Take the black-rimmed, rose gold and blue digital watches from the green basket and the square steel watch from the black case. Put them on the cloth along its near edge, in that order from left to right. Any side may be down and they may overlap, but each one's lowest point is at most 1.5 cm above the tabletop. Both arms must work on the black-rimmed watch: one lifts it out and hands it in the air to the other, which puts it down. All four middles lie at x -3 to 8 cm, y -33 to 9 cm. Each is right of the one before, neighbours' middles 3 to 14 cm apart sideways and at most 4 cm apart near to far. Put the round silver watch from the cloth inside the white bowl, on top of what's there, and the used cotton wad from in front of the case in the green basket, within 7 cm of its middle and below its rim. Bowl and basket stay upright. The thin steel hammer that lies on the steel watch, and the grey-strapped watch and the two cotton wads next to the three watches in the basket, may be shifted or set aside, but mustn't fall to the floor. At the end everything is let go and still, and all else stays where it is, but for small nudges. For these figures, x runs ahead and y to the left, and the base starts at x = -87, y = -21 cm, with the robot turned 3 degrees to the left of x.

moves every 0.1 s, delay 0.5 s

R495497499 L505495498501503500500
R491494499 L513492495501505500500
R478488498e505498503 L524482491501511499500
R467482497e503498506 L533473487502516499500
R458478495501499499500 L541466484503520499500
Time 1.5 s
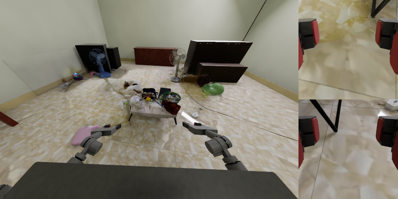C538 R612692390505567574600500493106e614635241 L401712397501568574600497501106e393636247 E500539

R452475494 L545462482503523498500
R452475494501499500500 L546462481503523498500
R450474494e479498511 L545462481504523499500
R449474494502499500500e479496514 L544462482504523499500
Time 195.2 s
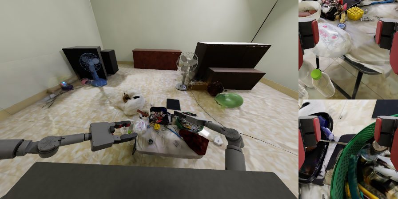C538 R584668404468550580593535514106e595632253 L465655348573550547552505415106e327572270 E500539

hold
R501500497
R502500494
R502500491499499501500
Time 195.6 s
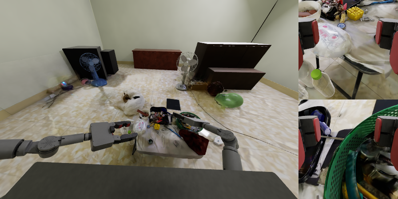C538 R583674405468550581593535515106e594632253 L465655348573550547552505415106e327572270 E500539

R503500489500498501500
R504500488
R504501488500499500500e499500495
R503501491e499500498
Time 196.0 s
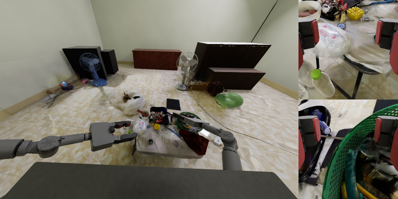C538 R582674405468550581593535515106e594632252 L465655348573550547552505415106e327572270 E500539

R503500492499499500500
R501500495
hold
R500494500
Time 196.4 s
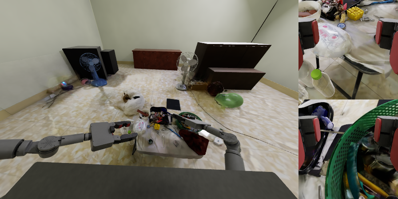C538 R583674400466549580592535517105e595633249 L465655348573550547552505415106e327572270 E500539

R500489500
R504485501501498498500
R508483501503495496500
R515487503506489493500
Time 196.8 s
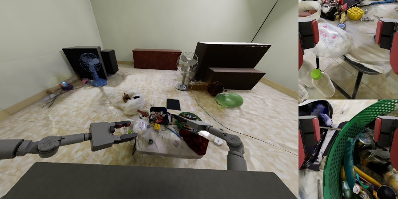C538 R584674398465550579592536518106e595633248 L465655348573550547552505415106e327572270 E500539

R518495504508485490500
R524497505509484488500
R525499505509483487500
R522497506509485489500
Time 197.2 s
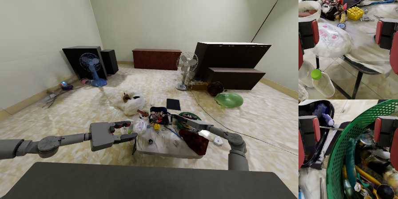C538 R584672397464551578592534520106e598632250 L465655348573550547552505415106e327572270 E500539

R519496505507487491500
R513498503505491494500
R508497503503495496500
R503499501e500496506
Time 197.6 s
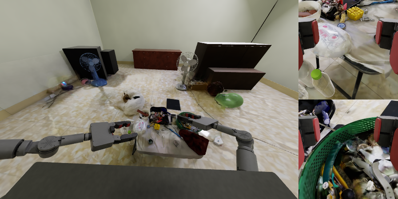C538 R593670398455548575589516543106e611630255 L465655348573550547552505415106e327572270 E500539

hold
hold
hold
hold
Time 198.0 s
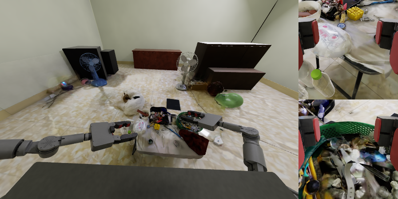C538 R600669400449548572582501558106e622625262 L465655348573550547552505415106e327572270 E500539

hold
R499506499501499501460
R497513499502498502460
R496516499502498502500
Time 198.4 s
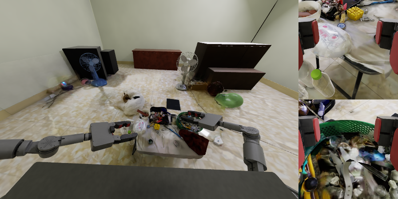C538 R600669400449548571581500559106e622625264 L465655348573550547552505415106e327572270 E500539

R496518499503498502505
R496517501503498502492
R494516502502498502515
R494513503
R495509505
R496507505500500501518
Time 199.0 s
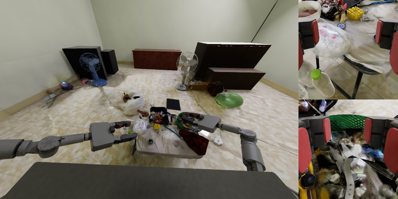C538 R599675400446545571579499561055e622625264 L465655348573550547552505415106e327572270 E500539

R496506504
R498504502500500500495
R500503501500500500493
R499501500500499500475
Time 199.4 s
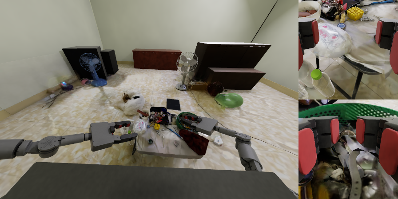C538 R596682400443542571578500563051e622624266 L465655348573550547552505415106e327572270 E500539

R499500500500499500482
R499501500500500500482
hold
R499499501500500500506
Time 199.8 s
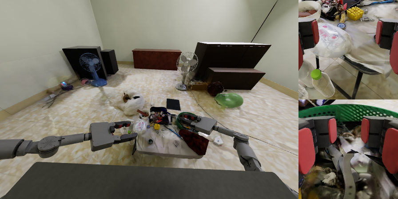C538 R596682403443541572578500562047e623622268 L465655348573550547552505415106e327572270 E500539

hold
R499498501
R500496500500500500505
R500493500
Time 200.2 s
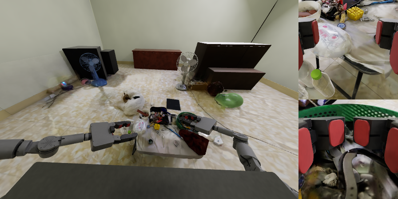C538 R596682403443541571578500562008e623622268 L465655348573550547552505415106e327572270 E500539

R500491500
R501488499500500500492
R501487498500500500491
R501485498
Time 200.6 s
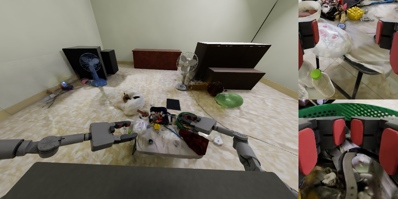C538 R596682403443541571578500562008e623622268 L465655348573550547552505415106e327572270 E500539

R502484498
R501490499
hold
hold
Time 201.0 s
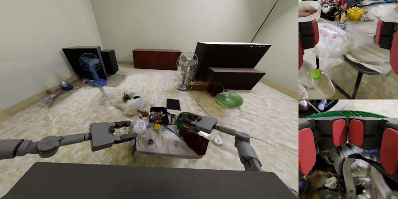C538 R596678403443541571578500562002e622623267 L465655348573550547552505415106e327572270 E500539

hold
hold
R500497500500500500540
R500494500500500500540
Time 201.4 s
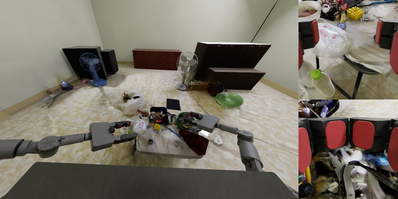C538 R596673402443541571578500563001e622623267 L465655348573550547552505415106e327572270 E500539

R502493498500500499540
R504493496499500499540
R504494494498500498540
R504494494498500498533
R503496497499500499537
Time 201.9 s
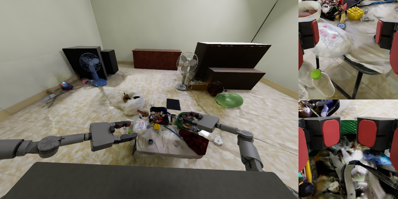C538 R596673402443541571578500563025e622623266 L465655348573550547552505415106e327572270 E500539

R501499499500500500510
hold
hold
hold
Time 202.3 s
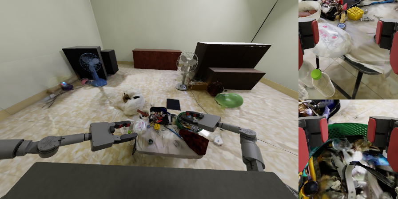C538 R597670400443543570578500563088e623624265 L465655348573550547552505415106e327572270 E500539

hold
R499499500498502501500
R497499499497503501500
R493498498494507503500
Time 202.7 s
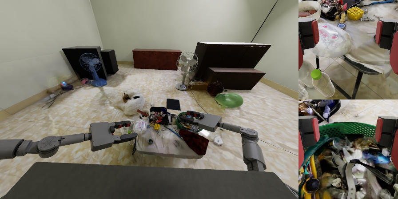C538 R598670399444544570578500563106e623624265 L465655348573550547552505415106e327572270 E500539

R490498496490511505500
R486498495487514506500
R485498494486516506500
R484498494486517506500
R484498494486517506500
R487498495487514506500
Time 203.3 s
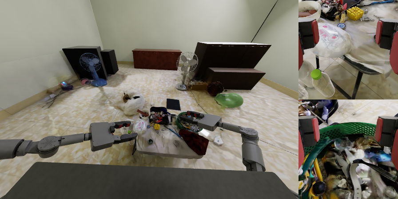C538 R596669399448547571583507556106e619626262 L465655348573550547552505415106e327572270 E500539

R489498496489512505500
R493497498493509503500e481497508
R495499498496505502500e486497506
R497504499498502501500
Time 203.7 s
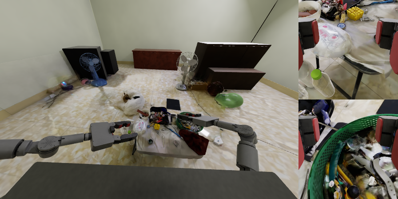C538 R590668397460557572592525531106e609629259 L465655348573550547552505415106e327572270 E500539

R499508500
R500510500
R500512500
R500512500
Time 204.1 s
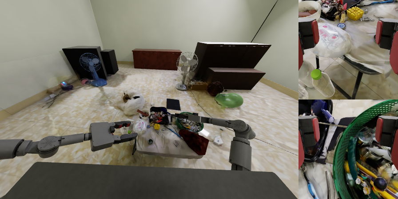C538 R585668395466564569593534514106e602629262 L465655348573550547552505415106e327572270 E500539

R500510500
R500508500
R500507500
R500504500
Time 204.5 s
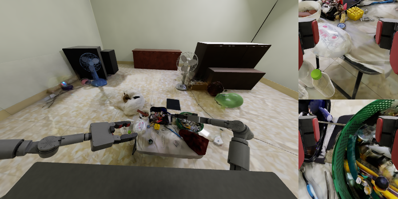C538 R585670395467565569593534512106e600629261 L465655348573550547552505415106e327572270 E500539

hold
R498500501
R497500503
R496500505499499501500
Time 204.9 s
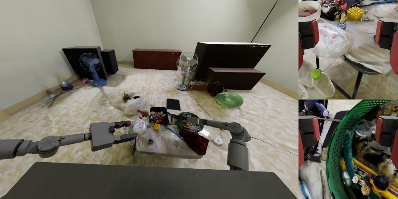C538 R585674396467564569593534512106e600630260 L465655348573550547552505415106e327572270 E500539

R495500506
R495499507500499500500
R494500506500498500500
R495500505
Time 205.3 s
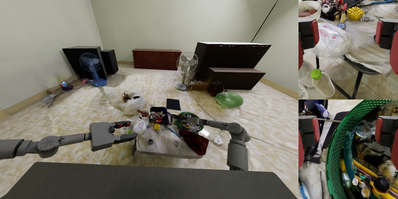C538 R585674396467564570593535512106e599630260 L465655348573550547552505415106e327572270 E500539

R496499504
R499499502
hold
R500493500
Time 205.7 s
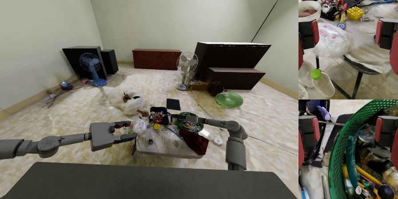C538 R583674399465564569592535514106e599629263 L465655348573550547552505415106e327572270 E500539

R499487500
R504485500503497498500
R509483500506493497500
R515491499511489495500
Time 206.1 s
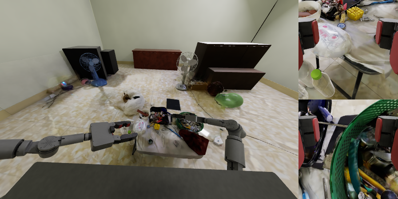C538 R582674400465564568592536514106e599628264 L465655348573550547552505415106e327572270 E500539

R519497499516485493500e519504488
R522501498517484492500e522501490
R524501499517484492500
R521500499515485494500
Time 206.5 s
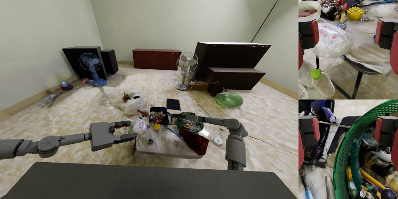C538 R582671399463563568592533519106e601628264 L465655348573550547552505415106e327572270 E500539

R520500499513487494500
R514500500509492496500
R509497501506495498500
R504498501503497499500
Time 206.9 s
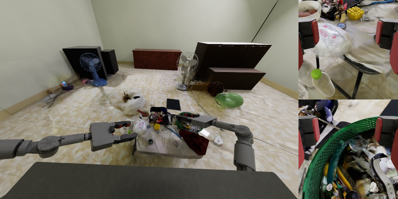C538 R590670398454553572588516545106e610629261 L465655348573550547552505415106e327572270 E500539

R501498501
hold
hold
hold
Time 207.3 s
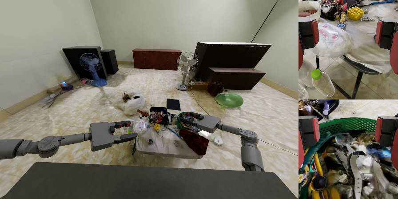C538 R597671398447545572581501559106e619627261 L465655348573550547552505415106e327572270 E500539

R502502501500499500500
R503506503501497501500
R505509505503495502500
R507511506503494503500
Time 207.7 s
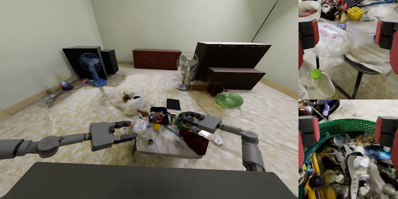C538 R598671398446544572580500560106e620626263 L465655348573550547552505415106e327572270 E500539

R508508506503495503500
R506505505502496502500
R502503502
R502498502
hold
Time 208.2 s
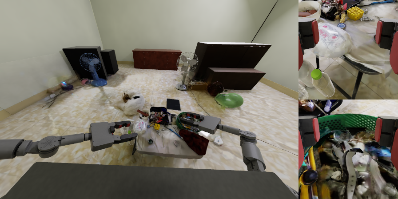C538 R598676398441542569576500565106e625622267 L465655348573550547552505415106e327572270 E500539

hold
hold
R500501501500501500460
R500503501500501500460
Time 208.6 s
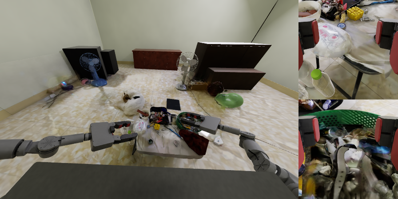C538 R600677400437539567573500569106e632615273 L465655348573550547552505415106e327572270 E500539

R499504502
R499505502499501499496
R499507502499501499490
R497509503500500500516
R497509504
R496507504
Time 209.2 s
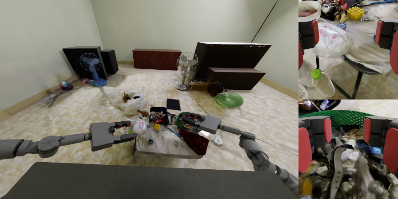C538 R601678401438539568574500568069e632615273 L465655348573550547552505415106e327572270 E500539

R498504505500501499516e498499502
R498504503e498500501
R498503501500500500494
R499503500
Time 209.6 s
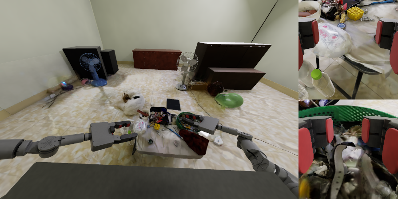C538 R600681402438539568574501567050e631615274 L465655348573550547552505415106e327572270 E500539

R500501500500500500474
R500501500500500500480
R499501500500500500483
R499500501
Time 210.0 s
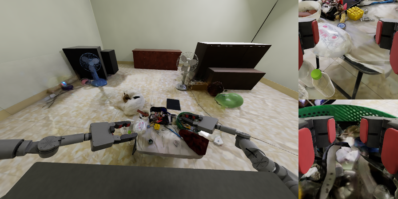C538 R600682404439539569575500566053e631614275 L465655348573550547552505415106e327572270 E500539

R499501501500500499506
hold
R499498500
R499495500
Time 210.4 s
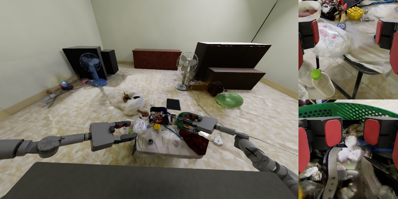C538 R599682404439539569575500566008e632613276 L465655348573550547552505415106e327572270 E500539

R500492500
R500491499
R501489499500500500495
R501487498500500501494
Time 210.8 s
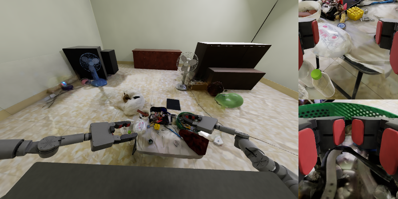C538 R599683404439539569575499566009e631613276 L465655348573550547552505415106e327572270 E500539

R501485497
R502484497
R501490498
R500498500
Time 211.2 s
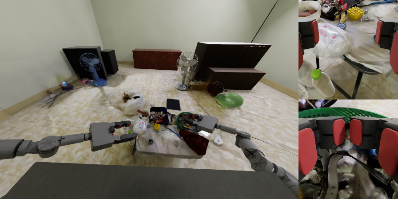C538 R600680404439540569575500566004e630615275 L465655348573550547552505415106e327572270 E500539

R499500500
hold
hold
hold
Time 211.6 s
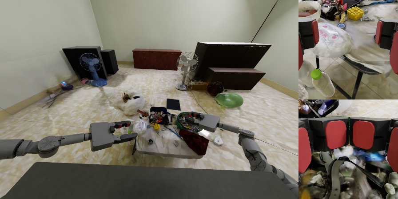C538 R600674403439539569575500566001e629617273 L465655348573550547552505415106e327572270 E500539

hold
R501497499500500499540
R502494498500500500540
R503495497500501500540
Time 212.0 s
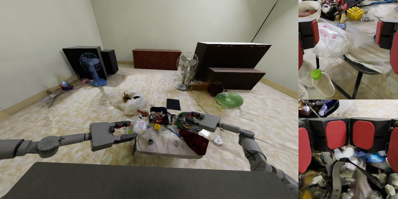C538 R600674403439539569575500566001e629617273 L465655348573550547552505415106e327572270 E500539

R503496497499502499540
R502496497499502499540
R501496497499502499533
R501498497499501500539
R500500499500500500509
hold
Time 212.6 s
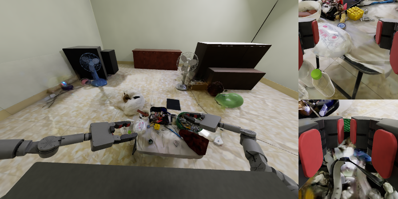C538 R601673402440540569575500566055e628618271 L465655348573550547552505415106e327572270 E500539

hold
hold
hold
hold
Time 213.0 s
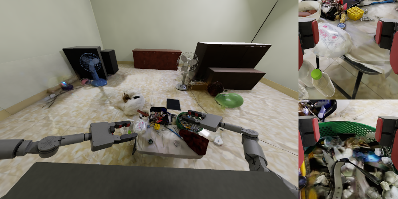C538 R602671401442541570577500564106e626620269 L465655348573550547552505415106e327572270 E500539

hold
R499499499498502501500
R497498499497503501500
R493498498494506502500
R490497497491509503500
R486497496489513505500
R484497496487515506500
R483497495485515506500
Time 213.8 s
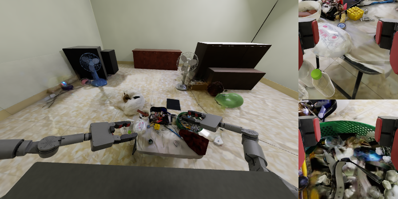C538 R601671401443542571578502563106e625622268 L465655348573550547552505415106e327572270 E500539

R484495496485515505500
R485496496486515505500
R486497496487515505500
R489500497490511504500
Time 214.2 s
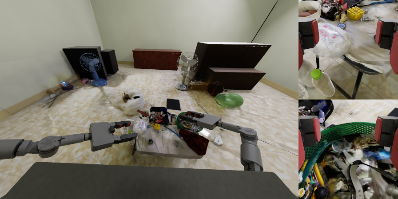C538 R597669400451548573586515548106e617626263 L465655348573550547552505415106e327572270 E500539

R491503498493508502500
R496508499496504501500e486498503
R499511500e491500499
R498506499
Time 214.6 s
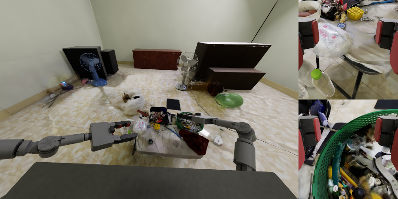C538 R591668399462560571592531523106e607628262 L465655348573550547552505415106e327572270 E500539

hold
hold
hold
hold
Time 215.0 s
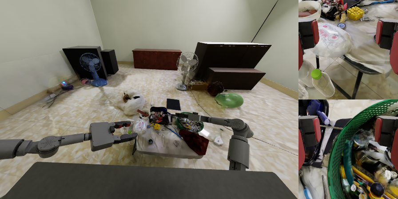C538 R587670398467564569593535512106e601628264 L465655348573550547552505415106e327572270 E500539

R500501500
R500503500
R500503500
R500503500
R500503500
R500503500
R499503500
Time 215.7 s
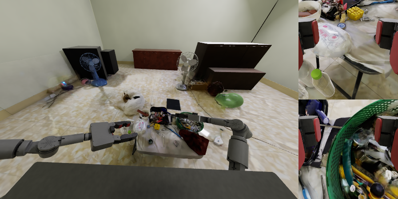C538 R587671398467564569593535512106e600628264 L465655348573550547552505415106e327572270 E500539

R500503500
R500502500
R500503500
R500504500
